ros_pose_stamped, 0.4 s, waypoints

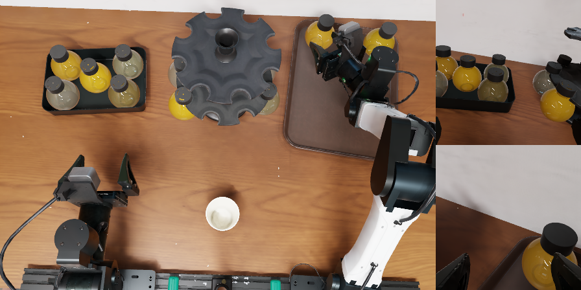R 587 -232 138, 87 45 -21, 47 -89 1, 60. L 243 252 193, 100 1 -8, 2 -99 16, 93. Camera 37 26 905, 33 0 -94, 3 -100 2
right_pose: {position: {x: 0.5865, y: -0.2320, z: 0.1378}, orientation: {x: -0.755, y: -0.189, z: -0.610, w: 0.147}}
right_gripper: {position: 0.0597}
left_pose: {position: {x: 0.2428, y: 0.2523, z: 0.1926}, orientation: {x: 0.732, y: 0.062, z: 0.676, w: 0.052}}
left_gripper: {position: 0.0928}

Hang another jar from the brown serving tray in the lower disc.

right_pose: {position: {x: 0.6187, y: -0.2608, z: 0.1281}, orientation: {x: -0.778, y: -0.133, z: -0.605, w: 0.106}}
left_pose: {position: {x: 0.2428, y: 0.2523, z: 0.1928}, orientation: {x: 0.732, y: 0.062, z: 0.676, w: 0.052}}
